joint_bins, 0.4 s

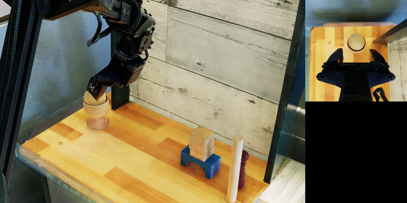R joints 23 38 -9 35 55 92, 375 233 97, -2 47 -88, 100 2 -1, 55. Camera -85 -266 508, 63 54 -55, 65 -76 0

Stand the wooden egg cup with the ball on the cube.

130 132 128 135 124 124 255
